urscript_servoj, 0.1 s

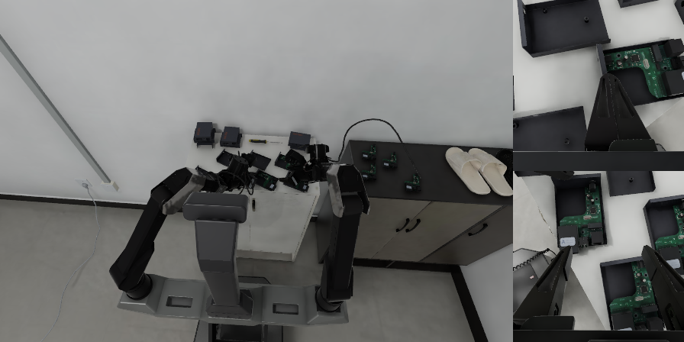R joints 8 115 -68 3 35 -38, 420 -174 74, 41 65 -64, 85 -52 1, 69. L joints -43 133 -83 -17 7 -3, 436 -47 36, 65 -47 -59, -58 -81 0, 0. Camera -218 -93 934, 60 3 -80, 6 -100 0
servoj([0.1363, 2.0023, -1.1912, 0.0563, 0.6147, -0.6717]) # right
rq_move(90) # right
servoj([-0.7568, 2.3251, -1.4414, -0.2935, 0.1192, -0.0495]) # left
rq_move(255) # left

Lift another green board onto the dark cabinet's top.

servoj([0.2139, 2.0222, -1.1852, 0.0476, 0.6184, -0.6844]) # right
rq_move(89) # right
servoj([-0.7586, 2.3304, -1.4585, -0.2632, 0.1219, -0.0500]) # left
